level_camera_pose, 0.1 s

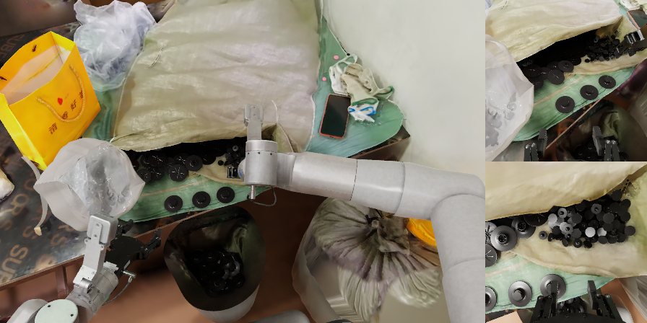R 0 786 411, -13 91 39, 99 14 0, 39. L -224 744 247, 27 50 82, 95 0 -32, 62. Camera 876, 0 87 50, 100 0 0
R500697353487591539599514500039 L444686312527550582595500468062

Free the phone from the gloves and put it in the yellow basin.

R507696354489590543597519485040 L444686312527550582595500469062
